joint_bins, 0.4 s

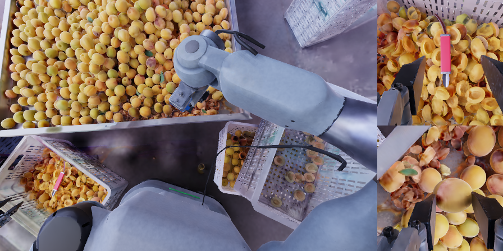R joints -124 -80 101 93 23 -4 -74, 425 74 521, 11 2 -99, 31 95 5, 33. L joints 156 -76 -102 -82 -40 -6 72, -152 638 402, 54 0 -84, 1 -100 0, 50. Camera 209 29 1146, 17 5 -98, 29 -96 0

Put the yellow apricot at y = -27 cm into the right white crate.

132 143 126 135 127 133 126 69 128 128 128 128 128 128 128 127
